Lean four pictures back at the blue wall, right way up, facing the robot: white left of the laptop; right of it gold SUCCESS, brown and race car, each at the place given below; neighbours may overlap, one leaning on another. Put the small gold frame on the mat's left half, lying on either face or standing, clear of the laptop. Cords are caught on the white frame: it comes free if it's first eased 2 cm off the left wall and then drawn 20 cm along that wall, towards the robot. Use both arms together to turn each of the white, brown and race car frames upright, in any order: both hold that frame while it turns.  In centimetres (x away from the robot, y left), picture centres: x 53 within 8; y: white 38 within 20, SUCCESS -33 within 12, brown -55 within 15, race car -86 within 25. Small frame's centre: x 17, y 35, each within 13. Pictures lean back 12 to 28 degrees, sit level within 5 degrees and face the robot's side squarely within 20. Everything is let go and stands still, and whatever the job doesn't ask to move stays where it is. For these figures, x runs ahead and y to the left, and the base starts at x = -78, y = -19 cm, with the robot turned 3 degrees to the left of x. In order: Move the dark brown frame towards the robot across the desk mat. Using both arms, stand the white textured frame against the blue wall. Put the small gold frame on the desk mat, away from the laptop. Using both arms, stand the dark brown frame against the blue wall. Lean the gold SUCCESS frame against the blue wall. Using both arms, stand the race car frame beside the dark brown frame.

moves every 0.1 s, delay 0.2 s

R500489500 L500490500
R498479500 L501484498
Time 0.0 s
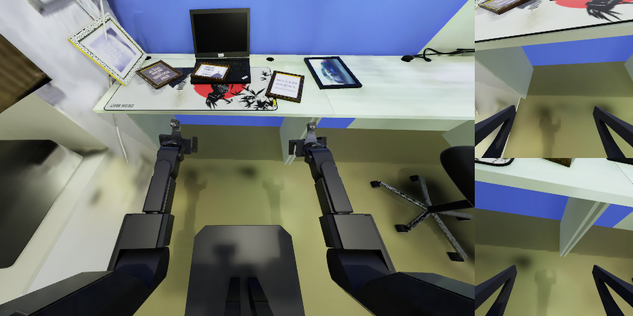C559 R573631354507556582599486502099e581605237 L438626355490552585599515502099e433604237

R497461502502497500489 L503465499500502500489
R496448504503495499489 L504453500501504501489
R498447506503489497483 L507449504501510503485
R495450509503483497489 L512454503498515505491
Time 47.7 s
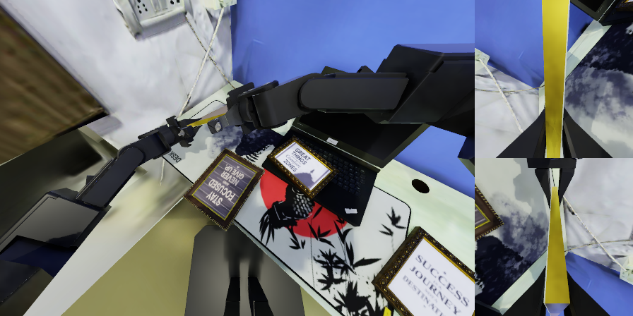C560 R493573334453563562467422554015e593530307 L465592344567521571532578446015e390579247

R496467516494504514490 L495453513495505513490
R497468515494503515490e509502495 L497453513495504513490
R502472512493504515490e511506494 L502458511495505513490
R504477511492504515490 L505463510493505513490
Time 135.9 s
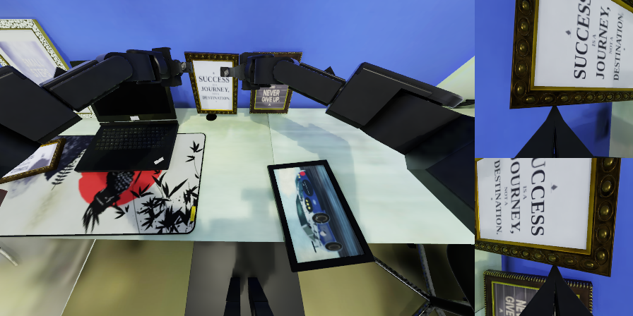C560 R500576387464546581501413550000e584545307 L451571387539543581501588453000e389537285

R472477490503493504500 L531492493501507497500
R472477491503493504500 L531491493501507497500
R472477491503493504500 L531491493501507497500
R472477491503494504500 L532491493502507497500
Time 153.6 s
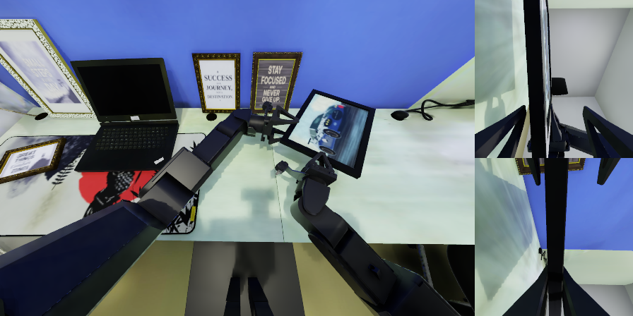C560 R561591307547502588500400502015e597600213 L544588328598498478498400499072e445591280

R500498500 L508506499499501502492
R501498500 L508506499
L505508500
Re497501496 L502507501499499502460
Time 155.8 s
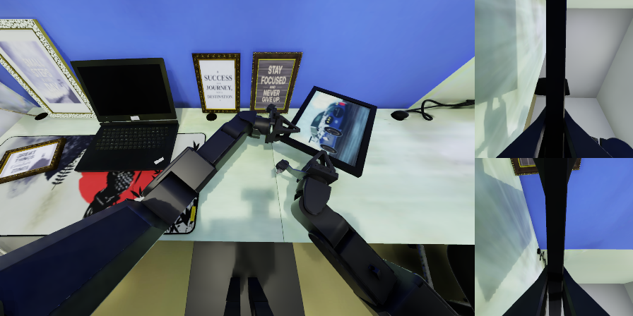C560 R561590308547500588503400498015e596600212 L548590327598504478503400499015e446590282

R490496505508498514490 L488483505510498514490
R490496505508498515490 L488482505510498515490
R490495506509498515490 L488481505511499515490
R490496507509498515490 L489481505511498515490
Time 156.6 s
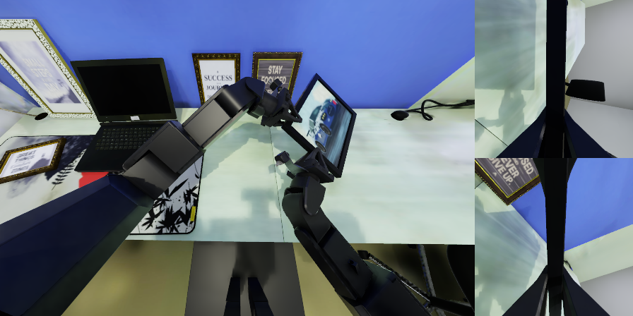C560 R556589310546498589540411478015e587604211 L544579328588545485541411479015e440576294

R489495509509498514490 L491482505511499515490
R488496509509498514490 L492483505511499515490
R489496509510498515490 L493484504511498515490
R490497508509498515490 L494484504511498515490e507466517
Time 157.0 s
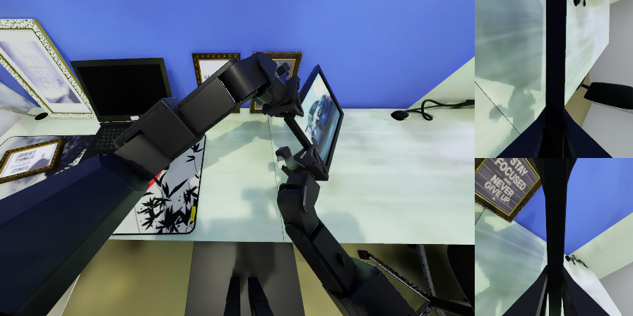C560 R552588312544497590559425468015e581606213 L543574329577564493559426469015e440564302

R490496509509498515490 L495485503510498515490
R490497509509498515490 L496486503510498514490
R490497509509498515490 L497486503511499514490
R490496509509498514490 L496487503511499515490
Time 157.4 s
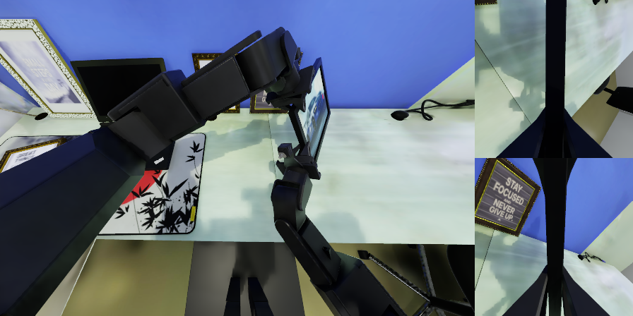C560 R548587314543495590575447461015e575608216 L542569329558581505576448461015e446549310

R491496508509499513490 L497487502510499513490
R491498507508499512490 L498488502509499512490
R492500506505499509490 L496492503507499509490
R494500505504499507490 L497493503505499507490
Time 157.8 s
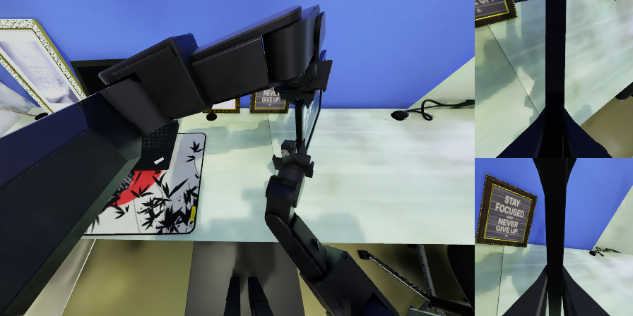C560 R545586316543493590583465457015e571609220 L543566328544589515584466457015e451536314

R496501505502498504531 L496496504503499504490
R498501504501499501531 L497496504e498488501
R497501504500499500525 L496497505e496491501
R495502505499498500507 L499493503
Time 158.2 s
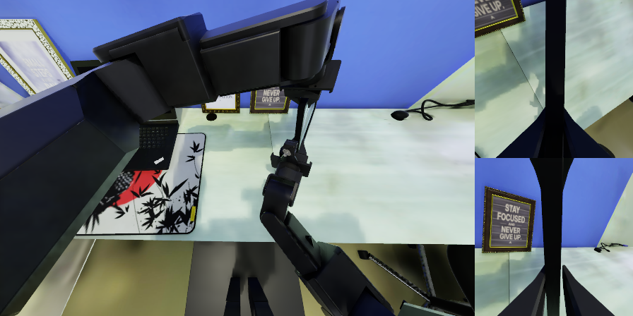C560 R544585317545492589586475455029e569610222 L542565328536591518586475456015e454529315

R494501505 L501491502
R494501505 L501493501
R495502503 L502494500
R492501493 L501495500
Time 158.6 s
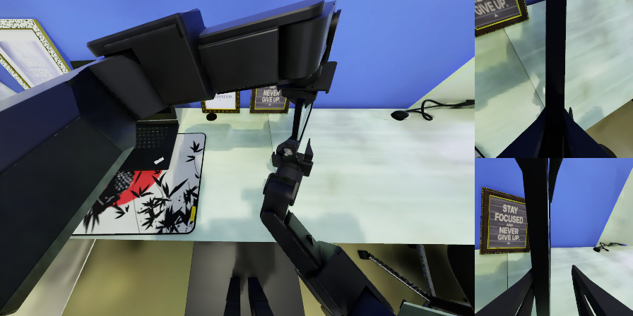C560 R545585317545491589585476454044e569610222 L541566329535592519587476457015e454527315

R489498485 L501497499
R483497473
R480498463
R486501474498498502500
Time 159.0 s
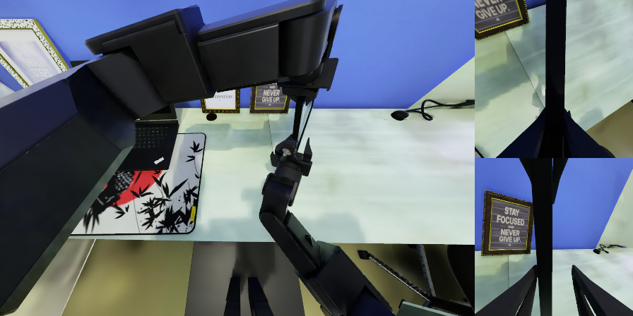C560 R543583315545490589585475454044e568610221 L542564330535591520587476457015e454527315

R492498474
R494492467
R494497472
R508497479498500502500
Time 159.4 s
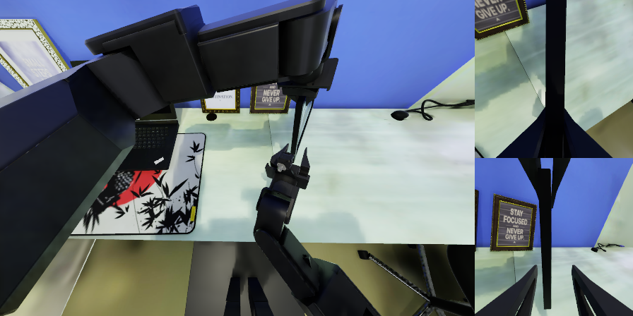C560 R538581303544489589586475455044e565609212 L542564330535591520587476457015e454527315

R520489481 Le499494500
R524487478 Le499494500
R522493480 L498499502
R519494484 L499501502
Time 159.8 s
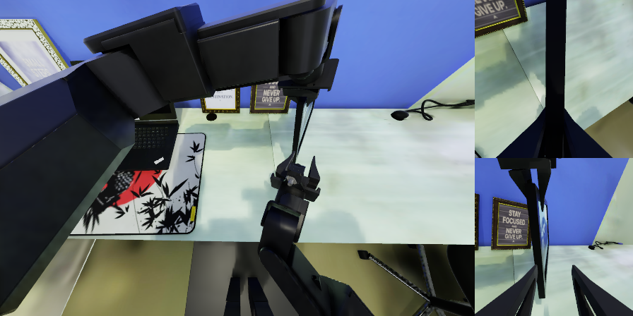C560 R543578297544491590587477456044e568607204 L542564329536591519587475457015e454526315

R516495487
R514497488
R511498490
R510499491
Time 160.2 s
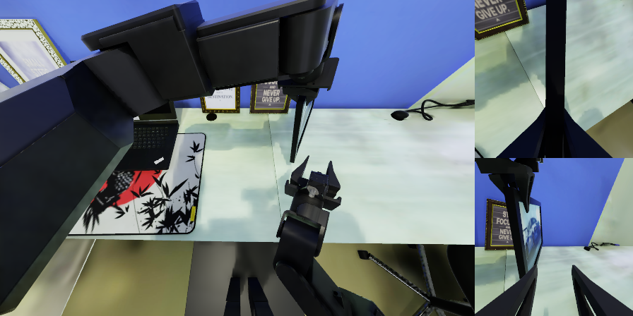C560 R548575293544490589586476455044e574605201 L542564329536591520587476457015e454525315

R509500492
R509500492
R509500491
R509501491
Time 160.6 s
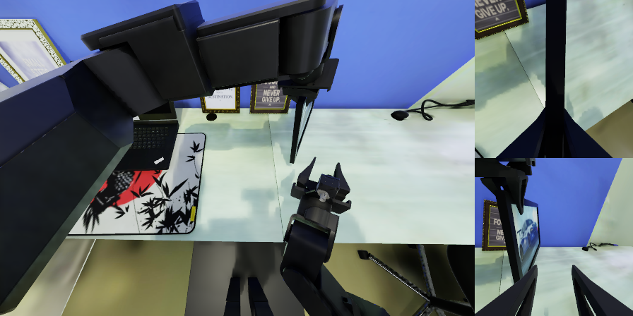C560 R550574291544490589586476455044e576604199 L542564329535591520587476457015e454525315

R507502494
R505502495
R503502496
R503502496
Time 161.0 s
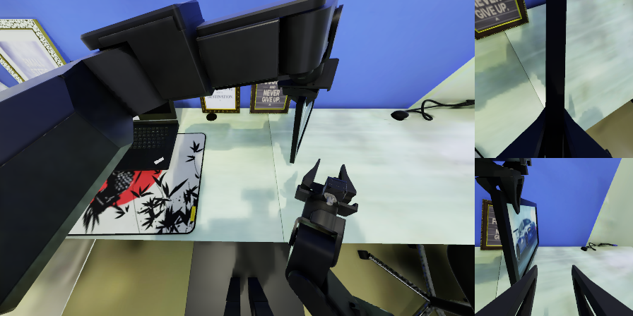C560 R552574290544490590586476455044e579603197 L542564329535591520587476457015e454525315

R503502496
R503502496
R502502497
R501501499
hold
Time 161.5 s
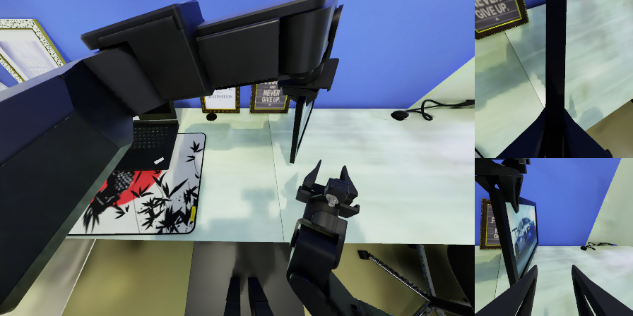C560 R552574289544491590586476456044e579603197 L542564329535591520587476457015e454525315

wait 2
B500498494
B499496488
B498495484
B497494481
B497494480
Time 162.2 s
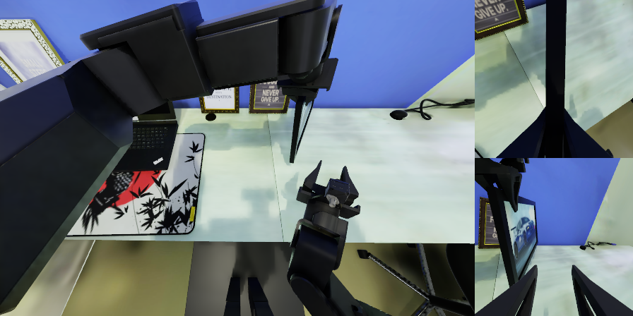C560 R553574289544491589586476455044e579603196 L542564329535591520587476456015e454525315

B496495480
B496495480
B496495480
B496494481
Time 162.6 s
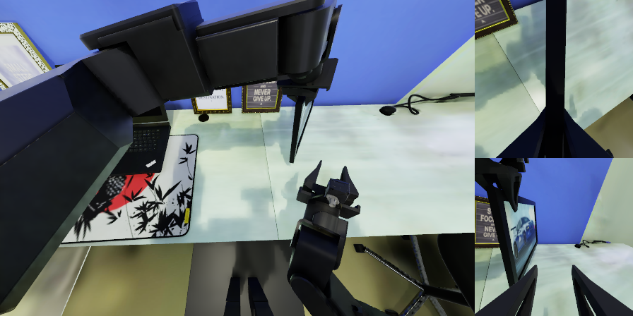C559 R557575291544491589586476455044e583604198 L545566331535591520587476457015e457526317

B496494481
B496494481
B496495481
B496495481
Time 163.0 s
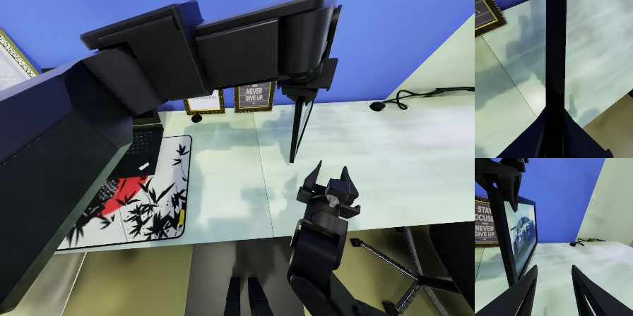C560 R557575284545491589586476454044e582604191 L546565324536591519586476456015e457526311

B496495480
B496494480
B496494480
B496494480
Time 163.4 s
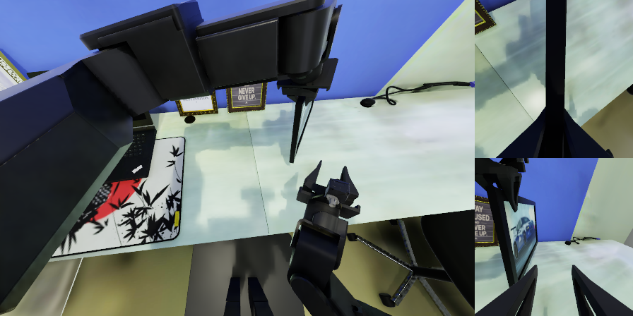C559 R554572290545491589586476454044e579601197 L543563331536591519586476456015e455523318

B496494481
B496494481
B496494481
B496495481
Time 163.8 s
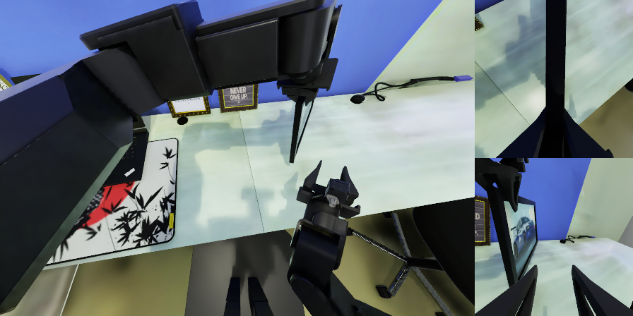C560 R555573286544491589586476455044e580601193 L544563327536591519586476456015e456524313

B496495481
B496495480
B496494480
B497494480
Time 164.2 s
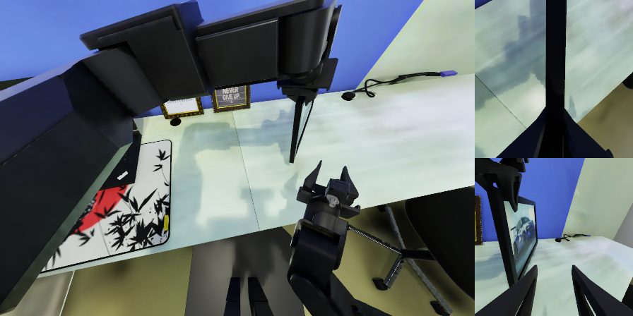C560 R555573286544491589586476455044e580602193 L544564327536591520587476456015e456524313

B497494481
B496494481
B496494481
B496494481
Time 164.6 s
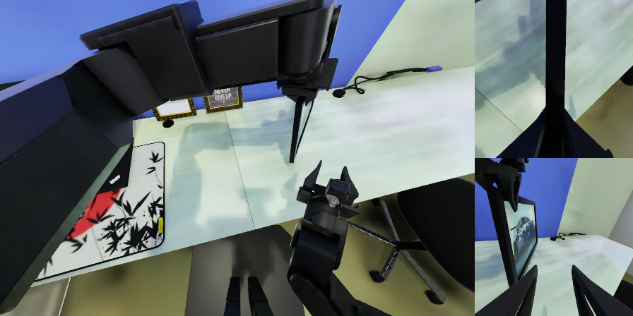C560 R558573291545491589586476455044e584601198 L547563332536591519586476456015e459524318

B496494480
B496494480
B496495480
B496495480
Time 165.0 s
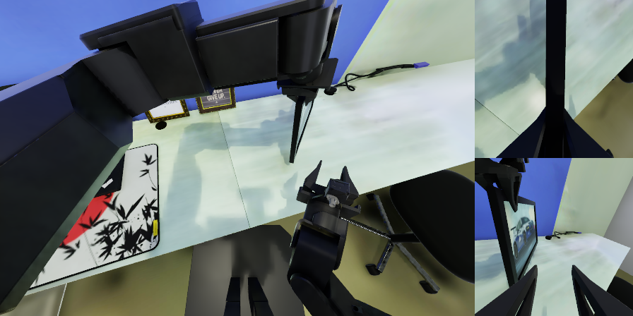C560 R556574287545491589586476455044e581603194 L545564328536591519586476456015e456525314

B497495481
B497494481
B497494481
B496494481
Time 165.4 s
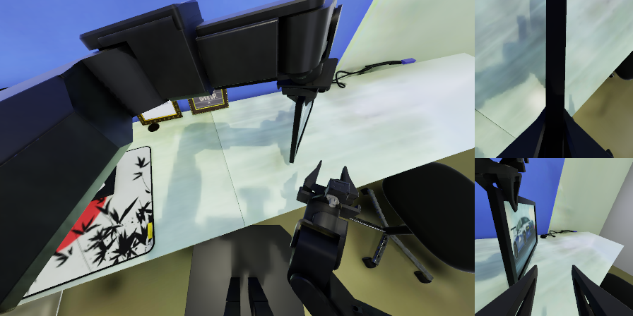C560 R555573288546491588585476454044e579601195 L544563329536591519586476455015e456524316

B496494481
B496494480
B496494480
B496494481
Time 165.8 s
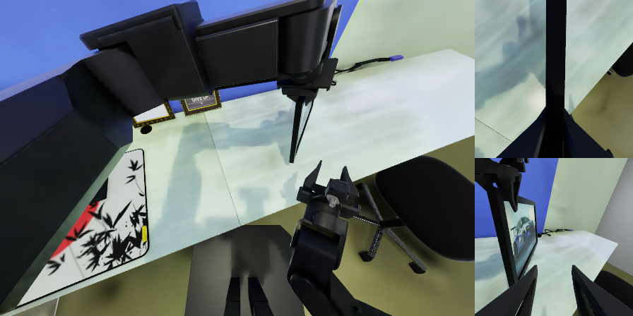C560 R555573288545491589585476454044e580602195 L545563329536591519586476455015e456524316

B496494481
B497494481
B497494481
B497494480
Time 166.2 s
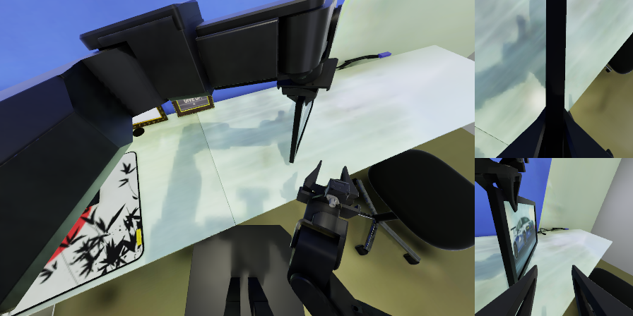C560 R554573288543491590587476456044e581602195 L542564328535591520587476457015e454525313

B496494480
B496494480
B496494480
B497496486
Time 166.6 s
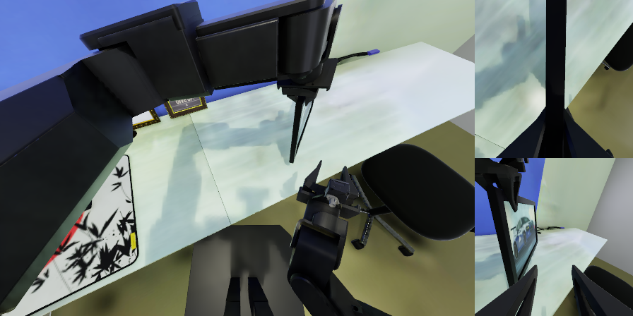C560 R552575286544491589586476455044e578603193 L541565326536591520587476456015e453526313

B498497492
hold
hold
hold
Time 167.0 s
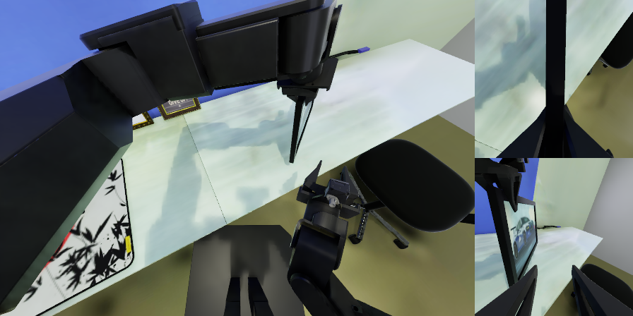C560 R556572288543491590586476456044e583601195 L544563328535591520587476457015e456523313

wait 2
L492501507502502501490
L484501514503504502490
L473503523503504504490
L468504528504504504490
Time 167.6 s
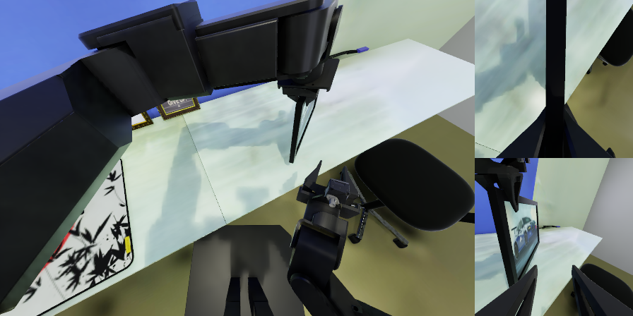C560 R556572288543491590586476456044e583601195 L543563329536591520585477452015e453522313

L473504526504502504490
L473504527504502504490
L473503527504505504490
L469503530504503504490
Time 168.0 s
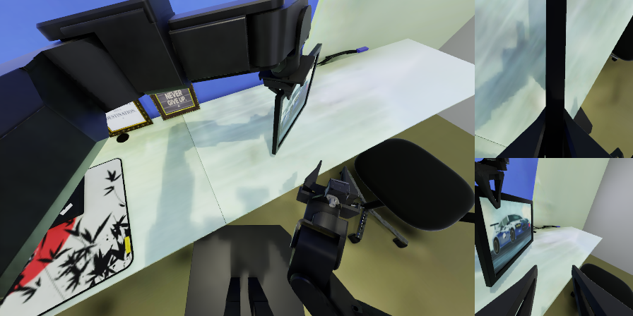C560 R556572288543491590587476456044e583601195 L533564337533592522581484443015e444520312

L466503533504502505490
L467504532504503505490
L469503530504503504490
L468503531504503504490
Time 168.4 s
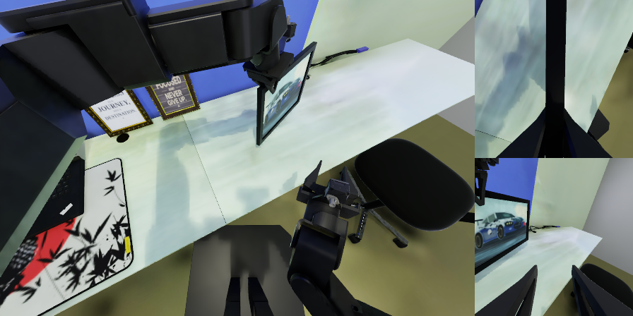C560 R556572288543491590587476456044e583601195 L523565347530592523575492434015e436517310

L467503532505504504490
L467502532505503504490
L467502532504502504490
L467502533504503505490
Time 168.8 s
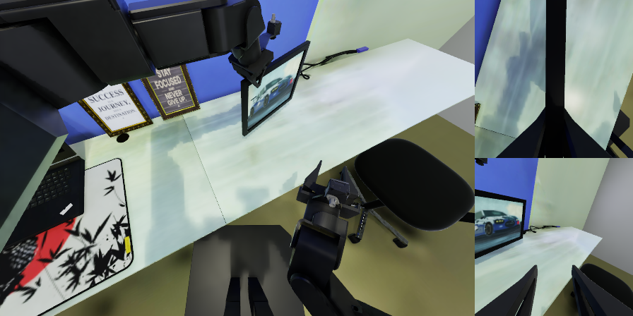C560 R556572288543491590587476456044e583601195 L514566355528592525569499427015e430515309

L467502532505503504490
L466502533505502504490
L464502532504502505490
L466502532504502504490
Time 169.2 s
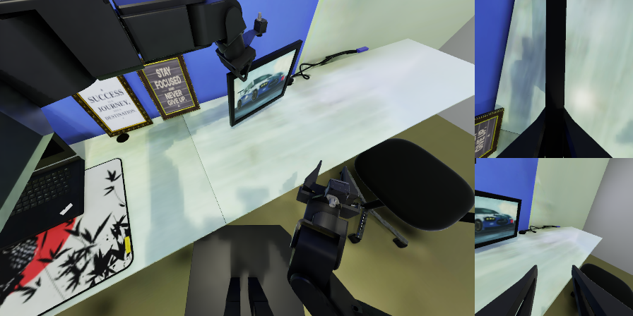C560 R556572288543491590587476456044e583601195 L503567365526592528561507421015e427513308

L466501533504502504490
L464501533504502504490
L466501531504501504490
L468500529504501504490
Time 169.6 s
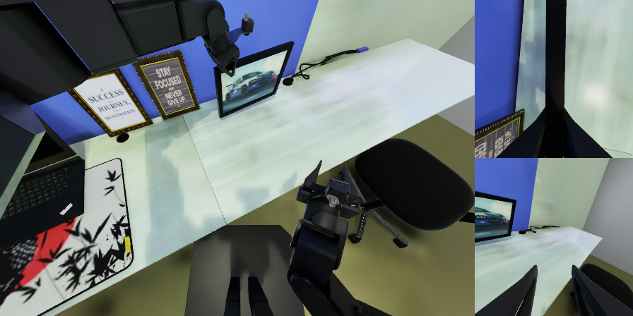C560 R556572288543491590587476456044e583601195 L493569375524592531551515416015e426512307

L470500529504503504490
L474501526504501503490
L481503522503500502490
L490508512
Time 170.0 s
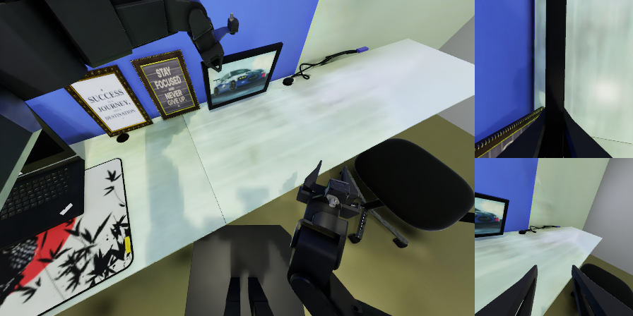C560 R556572288543491590587476456044e583601195 L480570386521591535545523414015e427510307

L496513507
L499515503
L499518500
L499513500499499501514e501511501
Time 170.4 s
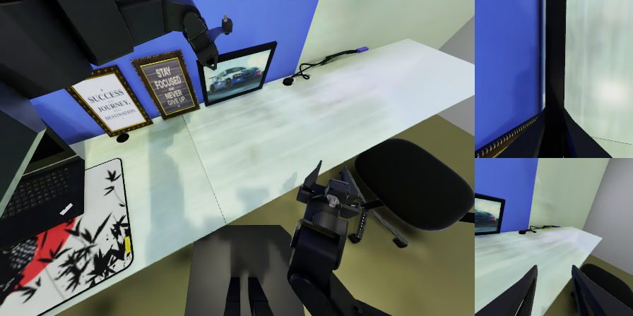C560 R556572288543491590587476456044e583601195 L478572389521591536543525413015e428511308

L500506500500499501510e500508500
L502503500499499499508
L499507498
L499507499
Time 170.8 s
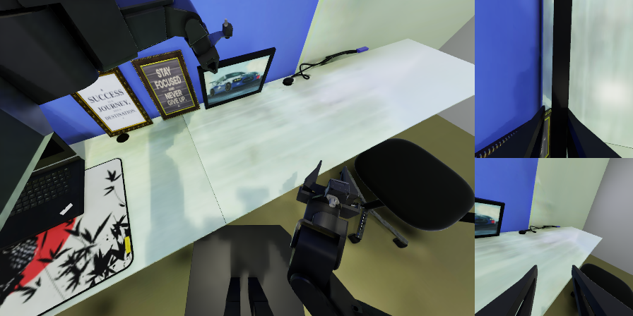C560 R556572288543491590587476456044e583601195 L478574390521590537543525414024e429513308

L499507499
L497505502501498501500
L496501506503497501500
L494500509505497502508
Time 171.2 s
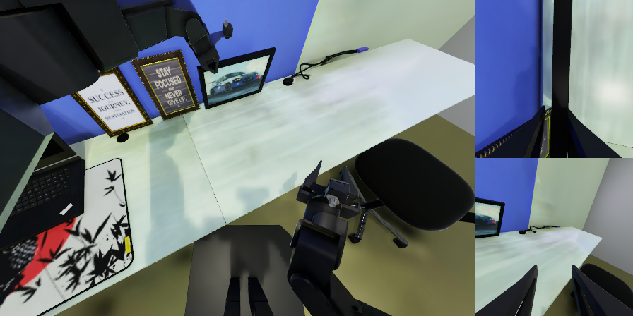C560 R556572288543491590587476456044e583601195 L478574390521590537544525414024e429513308

L493499510505496503508
L493499511505495503509
L493499514507495503506
L493501514507494504508
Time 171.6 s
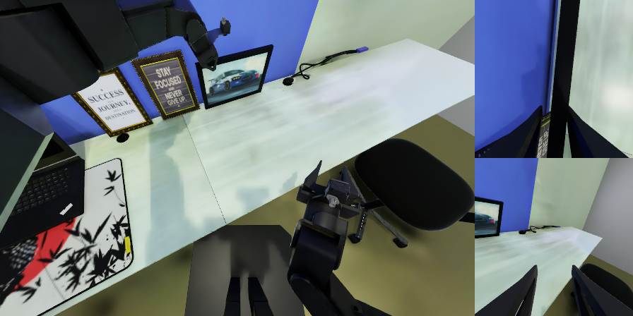C560 R556572288543491590587476456044e583601195 L474572395515587546550534420033e429513308

L492503515507494504506
L492503515507494504509
L490502515506493505507
L490502514504494504506
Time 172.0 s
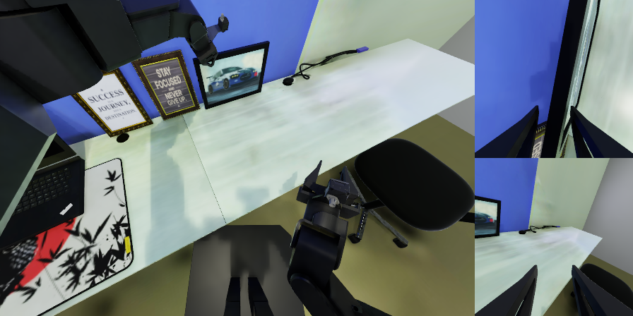C560 R556572288543491590587476456044e583601195 L472571401507582556555544429042e431513309

L491502514502495503500
L489500513500496502500
L487499513499496501500
L487499511499496501500
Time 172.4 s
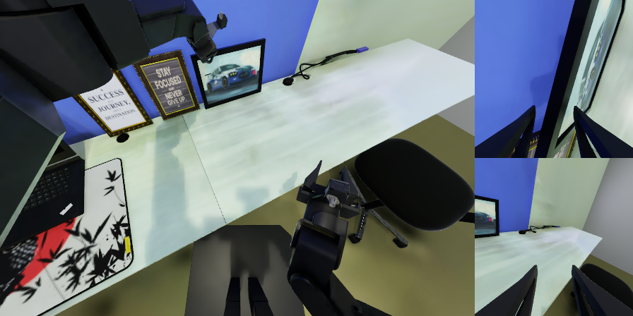C560 R556572288543491590587476456044e583601195 L469570408500580561558549435048e436513310

L488498509499497501500
L491491504
L491485501
L494480495
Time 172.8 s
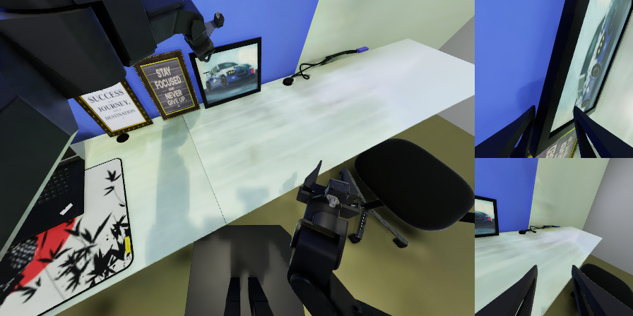C560 R556572288543491590587476456044e583601195 L465570411498580559560549436048e439512311

L494480489
L500481483e468497492
L508481479
L513490485501503499500
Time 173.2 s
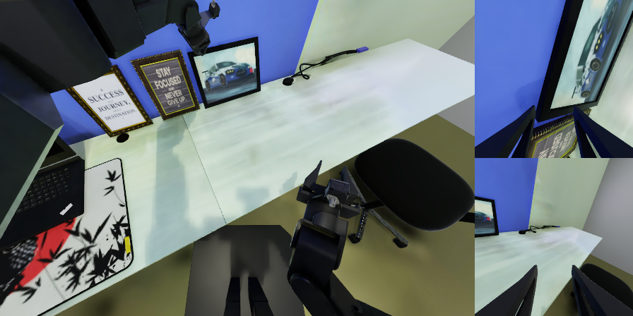C560 R556572288543491590587476456044e583601195 L461562408494581559561550438048e434509310

L511498491500504500500
L505501496
L500500498
L500500498
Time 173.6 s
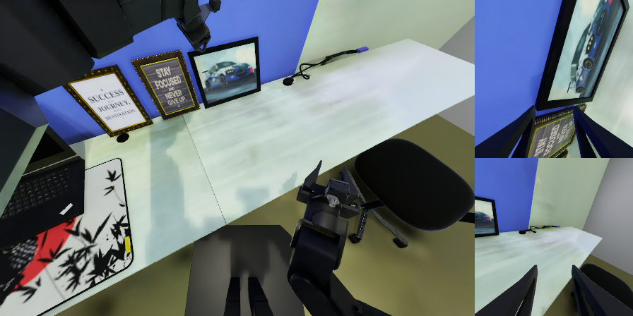C560 R556572288543491590587476456044e583601195 L464559404496580560560550437048e429509308

hold
hold
hold
hold
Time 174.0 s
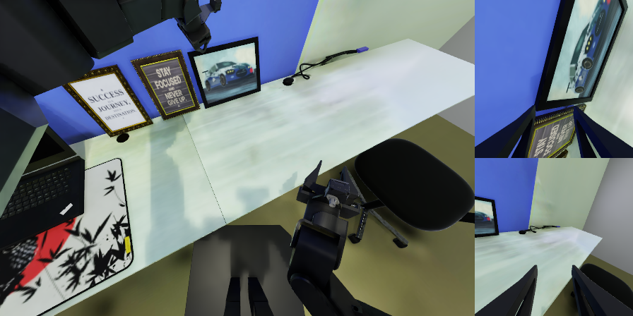C560 R556572288543491590587476456044e583601195 L465559404497580560560550437048e429509308

hold
hold
hold
hold
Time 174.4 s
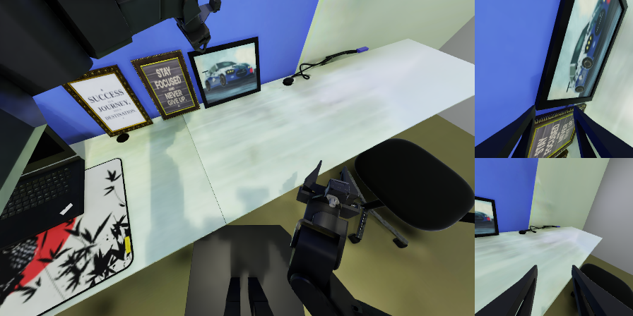C560 R556572288543491590587476456044e583601195 L465559404497580560560550437048e428509308

L501500492
L503501483
L506502471
L510503464
L516503454499503498500
L517507448499503499500
